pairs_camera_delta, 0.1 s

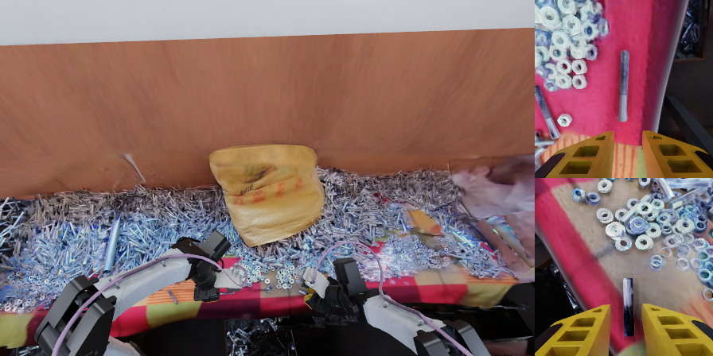R 134 368 820, -58 29 76, 48 -63 61, 23. L -164 347 796, 10 67 73, 11 73 -68, 20. Camera 1189, 1 -69 -73

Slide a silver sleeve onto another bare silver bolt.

R: position x=+0 y=+0 z=+0 rotation rx=+0.1 ry=+0.0 rz=+0.0 grip=+1 | L: position x=-2 y=+2 z=+3 rotation rx=-0.2 ry=+0.4 rz=+2.5 grip=+1
